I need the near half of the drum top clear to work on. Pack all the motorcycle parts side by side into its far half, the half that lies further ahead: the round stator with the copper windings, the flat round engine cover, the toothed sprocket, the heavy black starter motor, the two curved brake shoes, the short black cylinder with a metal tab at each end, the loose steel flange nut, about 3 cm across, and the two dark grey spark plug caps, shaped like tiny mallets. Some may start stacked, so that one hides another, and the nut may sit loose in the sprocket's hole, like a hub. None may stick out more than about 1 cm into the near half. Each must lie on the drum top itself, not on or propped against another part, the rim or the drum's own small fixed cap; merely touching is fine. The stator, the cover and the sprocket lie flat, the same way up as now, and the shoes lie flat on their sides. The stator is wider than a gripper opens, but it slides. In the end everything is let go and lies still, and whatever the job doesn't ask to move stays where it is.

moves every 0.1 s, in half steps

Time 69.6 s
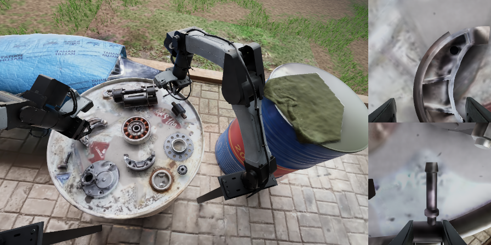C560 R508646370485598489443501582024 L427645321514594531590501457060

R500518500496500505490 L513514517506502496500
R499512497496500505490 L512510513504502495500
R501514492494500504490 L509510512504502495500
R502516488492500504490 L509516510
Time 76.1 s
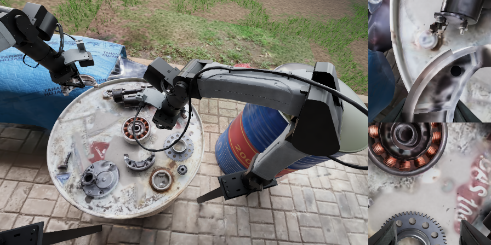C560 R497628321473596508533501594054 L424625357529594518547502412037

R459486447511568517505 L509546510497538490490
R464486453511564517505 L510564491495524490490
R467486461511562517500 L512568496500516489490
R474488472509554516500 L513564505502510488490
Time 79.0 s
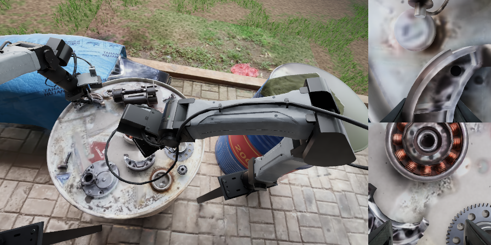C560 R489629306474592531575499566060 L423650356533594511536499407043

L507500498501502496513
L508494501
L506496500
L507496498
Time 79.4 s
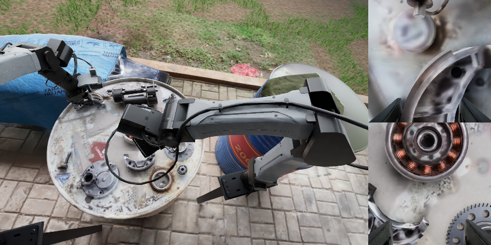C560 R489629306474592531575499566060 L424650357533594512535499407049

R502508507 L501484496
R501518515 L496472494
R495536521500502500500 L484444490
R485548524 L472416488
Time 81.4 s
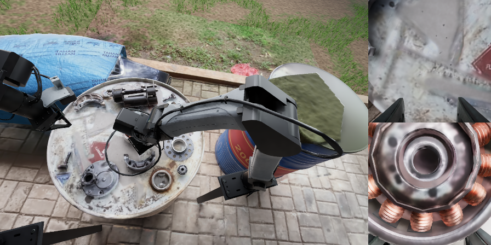C560 R483649313480594528575497566060 L420629319528594522571496430045

R447472566506502513500 L493474461512452502495
R444472567507504515500 L491480465510458501500
R435470581510504519500 L491476461510454501500
R427470591513504522500 L489476458512450502500
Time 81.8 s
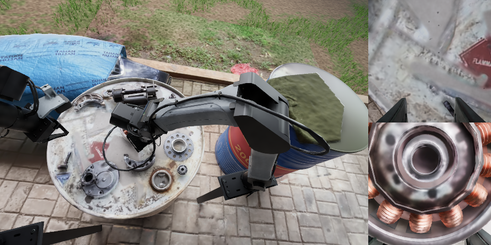C560 R481649315483596524574496567061 L420629309523593527582497443041

R431470588513506522500 L489482464509456503500
R431468588515506522500 L489480458509454503495
R434468585515506522500 L488480455509450503495
R438468578517506523500 L487486459507456505500
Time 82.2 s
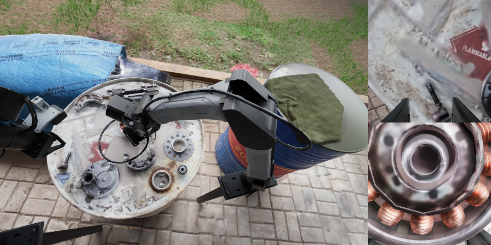C560 R478649320484596524574496567062 L421628299518593532590498457037

R443468571517506525500 L486484455508454503500
R447470564517504525500 L483484458508452503500
R450470563517506525500 L481490451505452504500
R453472553517506525500 L481490457505456504500
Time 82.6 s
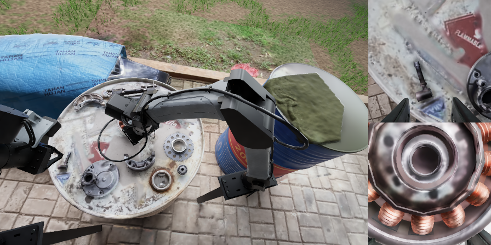C560 R477649320484596524574496567062 L422627289513593535596497471037

R456476546517506525500 L479494469505460504500
R460478541517506523500 L478496477504464506500
R461480537517506525500 L481496483506468506500
R463482533515506522500 L482492490507472505500
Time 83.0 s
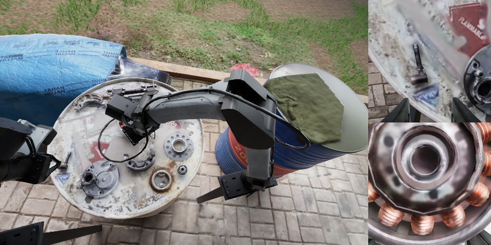C560 R477649321483595525574496567062 L422629284509593536598498482037

R466484530515504522500 L480494495507476505500
R472486526514504520500 L478494501509480505500
R475488523512504519500 L480496502509482505500
R478486520510504519500 L482494502509484505500
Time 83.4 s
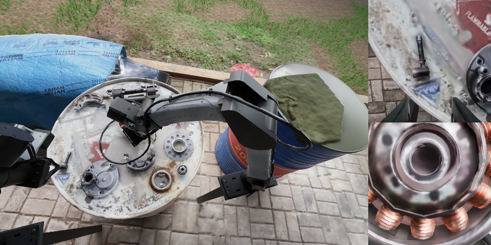C560 R477651321481594527575496566061 L421630282506593536599498488037

R479482518509504516500 L485490507509486503500
R478482520509504516500 L486488510509488503500
R480482520508504513500 L487488512507490505500
R482482521508506513500 L489486513507492505500
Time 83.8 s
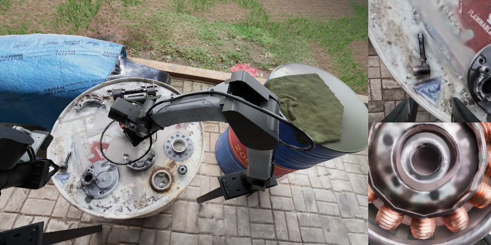C560 R477651321479594527575497566061 L421630281506593536599498490037

R480482520508504513500 L489486513509492505500
R480480520508504513500 L489486513509492505500
R482482521508506513500 L490486511507494505500
R482482521509506512500 L494488511506496502500
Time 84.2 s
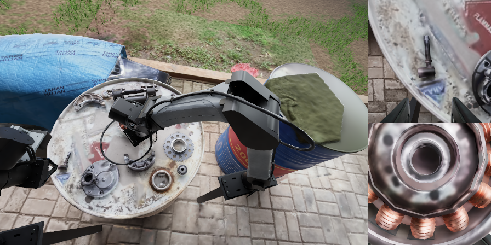C560 R477651321479594528575497566061 L419630282503593538600501492037

R482480521509504512500 L497488508
R481480523509506512500 L502490507
R480482520507504511500 L502492505
R481482519507504511500 L501496503
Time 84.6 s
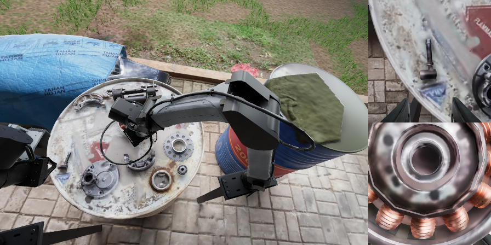C560 R477651321479594528575497566061 L419629283502592539600501493037

R481482519507504511500
R481482519507504511500
R481482517507504511500
R481482517507504511500
R479480529507504511500
R478478539507504511500
R465472551507504511500
R453466562507504511500
R448462569507504511500
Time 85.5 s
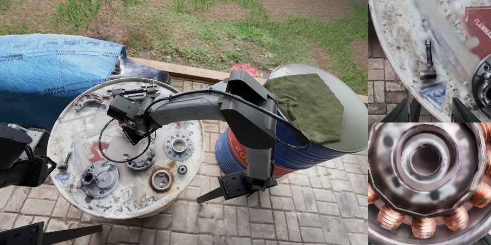C560 R476650323479594527575498566062 L419629283502592540600501493037

R446460568508504513500
R459466549509502512500
R469472534509500512500
R475476523511500512500
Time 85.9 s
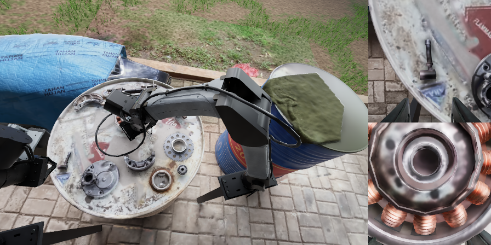C560 R474649325480594527576498565062 L419629283502592539600501493037

R480480514511500512500
R485482507511500512500
R489486502511500512500
R490486503507500509500
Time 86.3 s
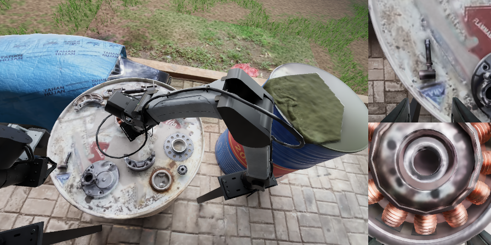C560 R474649325478593529576498565061 L420629283503592539600500492037

R494488498506500508500
R498488493502500507500
R503490491502500505500
R507492487
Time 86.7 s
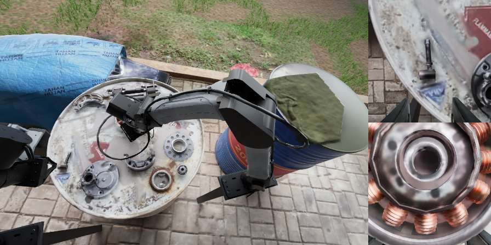C560 R474649325475592532577499564061 L420629283503592539600500492037

R508492488
R510492489
R510492489
R510492489
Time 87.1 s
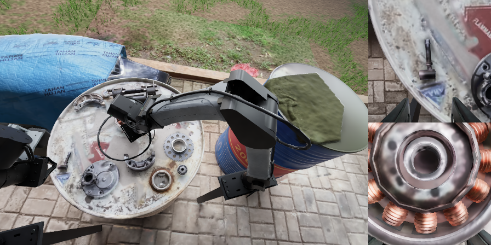C560 R473650325474591533577499564061 L420629283503592539600500492037

R510492489
R510492489
R510492491
R510494491497496497500
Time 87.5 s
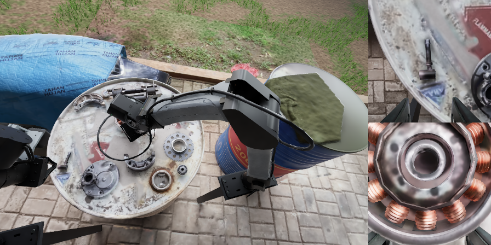C560 R473648325473590533577499564061 L420629283503592539600500492037

R510502491495496496500
R510508491496496494500
R510512491496498494500
R507512492495498496500
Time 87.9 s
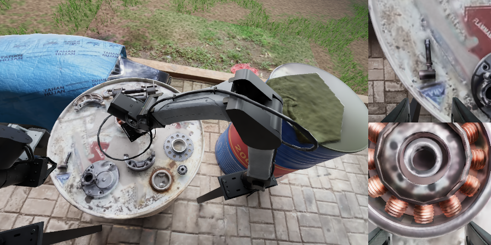C560 R474647325474591533577499564061 L420629283503592539600500492037

R503510492
R500508494
R498506495
R499504497
